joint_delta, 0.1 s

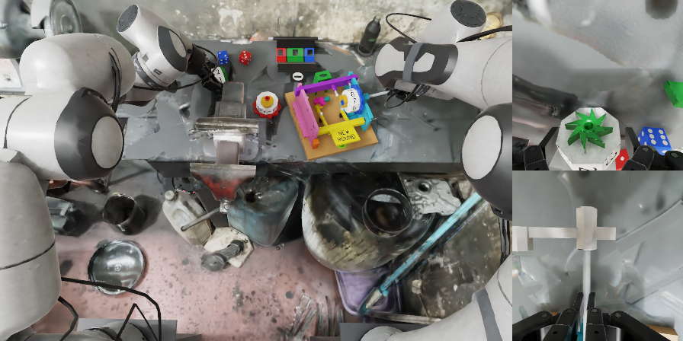R joints -8 32 2 -109 5 152 62, 680 -378 84, 20 3 -98, -94 -27 -20, 8. L joints 1 52 -12 -86 -36 148 -91, 753 117 32, 21 -48 -85, 92 40 1, 74. Camera 72 -2 922, 39 0 -92, 2 -100 1

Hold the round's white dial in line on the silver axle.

R500500500500500500500492 L501494499493499498501499
